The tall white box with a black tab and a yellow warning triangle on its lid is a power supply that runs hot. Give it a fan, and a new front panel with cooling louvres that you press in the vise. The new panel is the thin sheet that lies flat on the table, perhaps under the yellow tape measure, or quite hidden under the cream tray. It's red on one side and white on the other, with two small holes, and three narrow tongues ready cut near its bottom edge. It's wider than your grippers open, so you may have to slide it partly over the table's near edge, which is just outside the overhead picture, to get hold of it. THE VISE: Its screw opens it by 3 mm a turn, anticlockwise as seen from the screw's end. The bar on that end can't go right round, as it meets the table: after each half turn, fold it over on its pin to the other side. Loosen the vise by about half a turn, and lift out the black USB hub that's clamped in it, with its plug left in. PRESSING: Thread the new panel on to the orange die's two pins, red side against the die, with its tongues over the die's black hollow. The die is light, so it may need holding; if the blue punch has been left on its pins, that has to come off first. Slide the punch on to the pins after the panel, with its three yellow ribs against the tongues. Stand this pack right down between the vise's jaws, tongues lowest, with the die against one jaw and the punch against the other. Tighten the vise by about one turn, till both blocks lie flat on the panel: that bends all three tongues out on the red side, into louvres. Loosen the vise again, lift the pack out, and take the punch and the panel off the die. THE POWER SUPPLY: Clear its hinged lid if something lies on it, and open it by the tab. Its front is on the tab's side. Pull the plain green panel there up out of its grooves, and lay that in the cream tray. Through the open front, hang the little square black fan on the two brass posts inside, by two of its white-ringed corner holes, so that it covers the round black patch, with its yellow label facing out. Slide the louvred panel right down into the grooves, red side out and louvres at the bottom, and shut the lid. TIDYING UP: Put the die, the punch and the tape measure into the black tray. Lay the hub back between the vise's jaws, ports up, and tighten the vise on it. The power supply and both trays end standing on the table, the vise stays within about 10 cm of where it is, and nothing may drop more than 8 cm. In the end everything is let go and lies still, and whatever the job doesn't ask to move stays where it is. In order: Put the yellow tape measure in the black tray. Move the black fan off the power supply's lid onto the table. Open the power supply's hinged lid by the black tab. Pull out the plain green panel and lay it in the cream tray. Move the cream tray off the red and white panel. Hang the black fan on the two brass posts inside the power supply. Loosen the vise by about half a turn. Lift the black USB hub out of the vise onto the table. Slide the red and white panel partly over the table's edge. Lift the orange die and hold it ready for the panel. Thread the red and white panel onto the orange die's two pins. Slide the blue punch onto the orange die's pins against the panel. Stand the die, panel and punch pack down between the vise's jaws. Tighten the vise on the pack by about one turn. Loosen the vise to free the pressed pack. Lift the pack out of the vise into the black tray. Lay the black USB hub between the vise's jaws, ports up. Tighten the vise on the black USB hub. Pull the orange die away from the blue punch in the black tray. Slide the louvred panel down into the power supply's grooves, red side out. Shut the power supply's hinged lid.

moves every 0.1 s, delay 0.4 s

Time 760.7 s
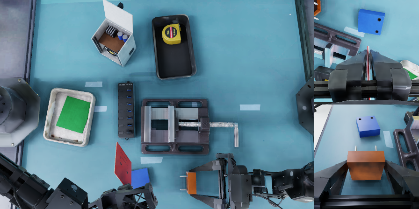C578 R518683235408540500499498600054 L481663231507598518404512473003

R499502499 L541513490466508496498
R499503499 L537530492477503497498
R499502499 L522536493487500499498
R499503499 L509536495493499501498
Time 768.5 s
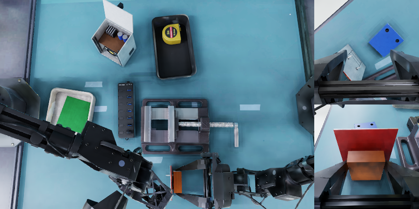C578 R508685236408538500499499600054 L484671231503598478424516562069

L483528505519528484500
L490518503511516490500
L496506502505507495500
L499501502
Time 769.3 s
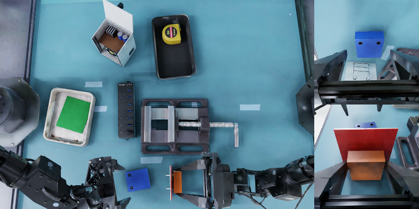C578 R508685236408538500499499600054 L472685234536593508481498598069

L500499502
L500499502
hold
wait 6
L502507501
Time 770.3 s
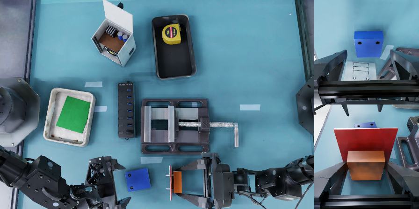C578 R508685236408538500499499600054 L472685235536593509481498598069

L505514501
L507520502
L507523504500500500500
L505519504
L505516504
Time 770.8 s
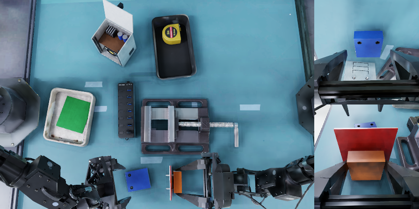C578 R508685236408538500499499600054 L472685234537593508481499598069

L504516504
L504515504
L503513503
L503512503
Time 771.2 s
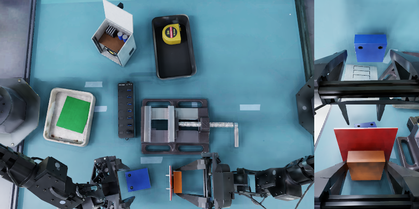C578 R508685236408538500499499600054 L474690234538592507481500598069

L504512503
L505512504
L504510503
L503507502
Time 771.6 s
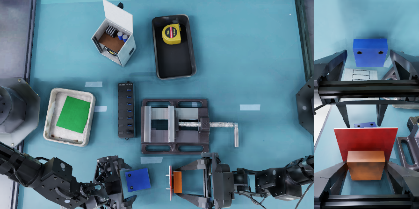C578 R508685236408538500499499600054 L475693235538592507482500598069

L503505501
L503504501
L503504501
L503504501
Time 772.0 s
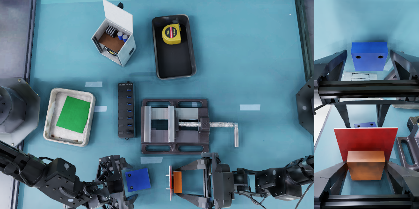C578 R508685236408538500499499600054 L476695235537592508482499598069

L502504500
L503504501
L503504501
L503504501
L502504501
L502504501
L503502500
L502502501
L503501500
L503501500
L502501500
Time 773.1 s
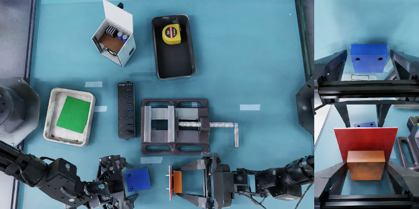C578 R508685236408538500499499600054 L476696236537593508481499598069

L502501500
L502502501
L503501500
L502502501
L503501501
L502502500
L503501500
L502501500
L502502500
L503501500500500500471
L502502500500499500470
L502502500500500500482
L503501500500499500487
L502502500500500500487
L502502500500500500487
L502501500
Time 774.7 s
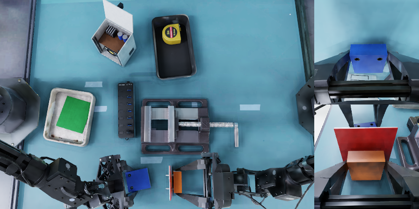C578 R508685236408538500499499600054 L476696236537593508481499598054

L502501500
L502501500
L502501500
L502502500
L502501500
L502501500
L502501500
L502501500
L502501500
L502501500
L502501500
L502501500
L502501500
L502501500
L502501500
L502501500
L502501500
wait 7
L500496501
L499490501
L500485501
L500480499
L499465497494496498490
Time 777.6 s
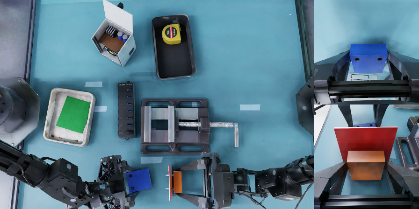C578 R508685236408538500499499600054 L477696235537592508481499598054

L498454496490493497490
L500460496480483495490
L502473497472475495490
L502484498468470496490
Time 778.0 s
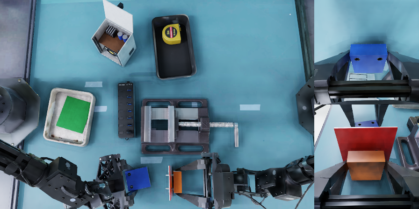C578 R508685236408538500499499600054 L476694236535593509480498598054

L502488499468469497490
L502489498468469498490
L503490497468469498490
L503490497468468498490
